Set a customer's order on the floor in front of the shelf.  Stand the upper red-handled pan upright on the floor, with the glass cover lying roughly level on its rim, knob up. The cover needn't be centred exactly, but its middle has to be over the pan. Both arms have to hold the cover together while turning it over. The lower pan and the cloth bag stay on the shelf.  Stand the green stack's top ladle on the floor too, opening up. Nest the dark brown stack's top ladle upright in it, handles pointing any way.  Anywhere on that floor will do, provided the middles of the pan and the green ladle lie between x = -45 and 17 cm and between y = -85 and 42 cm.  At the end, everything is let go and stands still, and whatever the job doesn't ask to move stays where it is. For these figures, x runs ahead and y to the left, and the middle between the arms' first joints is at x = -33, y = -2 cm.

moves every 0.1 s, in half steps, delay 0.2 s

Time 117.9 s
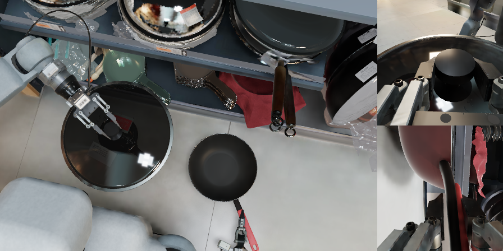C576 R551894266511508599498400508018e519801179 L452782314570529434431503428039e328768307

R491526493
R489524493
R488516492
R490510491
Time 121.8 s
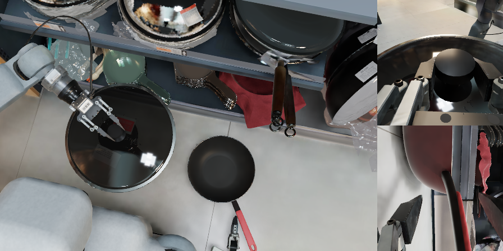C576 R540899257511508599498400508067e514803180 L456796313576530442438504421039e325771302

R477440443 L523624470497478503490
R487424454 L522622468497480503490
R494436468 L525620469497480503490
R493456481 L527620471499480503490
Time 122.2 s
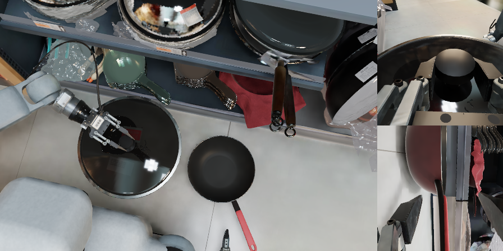C576 R536890246511509599498400509067e512796171 L460817311583532454451502413039e324774296

R497480493 L537618473499478503490
R500494496 L544616475497478503490e525564463
Re488500496 L563604479498478501490e539574466
Re485500495 L574594487498476501490
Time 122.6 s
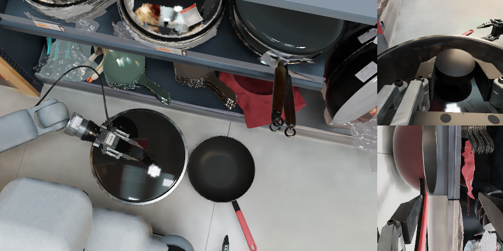C576 R535884244511509599499400509067e512789164 L467842307588534468465501406039e326783291

R504500499 L589574499500478500490
L599564497497482499490
L601544503499484498490
R501504497 L596536505499486498490
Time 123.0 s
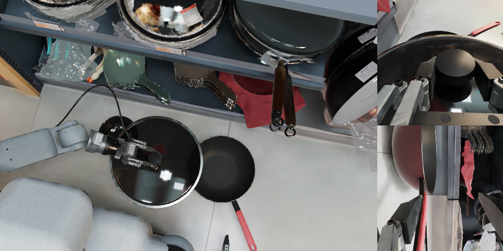C576 R535884244511508599498400508067e511789164 L486860309592535485484500401039e338798286

R501504497 L578526503499488498490e562548483
L566520499501492497490e553540482
L545512500502494499490
Re486502497 L534504505
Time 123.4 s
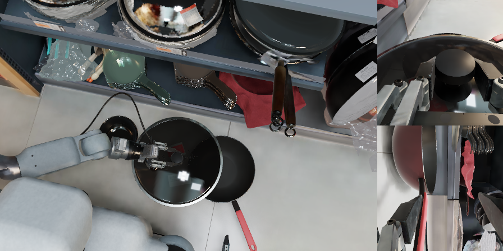C576 R535884244511508599498400509067e510789164 L499865310593535491491499400039e348806285

Re486502497 L519498499
R504500499 L511494496
L507492497
L507490497
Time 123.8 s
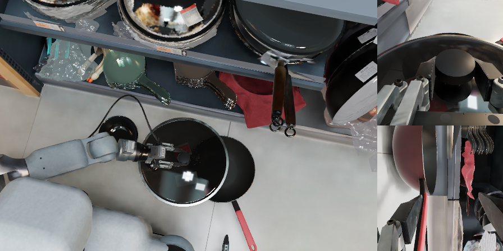C576 R535884244511509599498400509067e509789163 L502867311593536493493499400039e353808284

L507490495
L509488495
L509488495
L509488495
L509488495
L509488495
L507490495
L506492498
L502496499
L501498497
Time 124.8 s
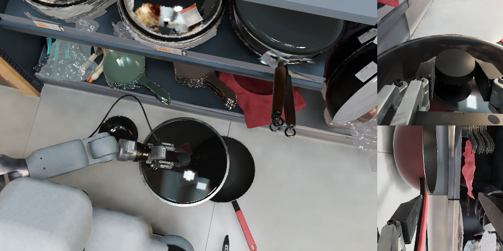C576 R535884244511509599498400509067e509789163 L503866311593535493493500400039e354809284

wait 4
L516500498499498498490
L532502499499496498490
L561508497497494499490
L577516499496492501490
L589518499496492501490
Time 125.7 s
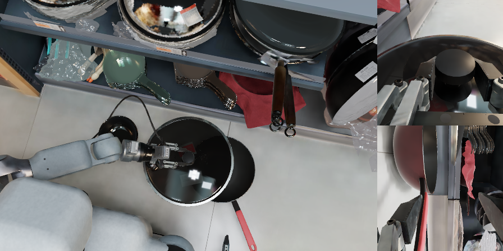C576 R535884244511509599498400509067e509789163 L510866311594534496495500400039e359811284

L592516502497492499490
L581524504496492500490
L569530502496492501490
L544546505496494501490
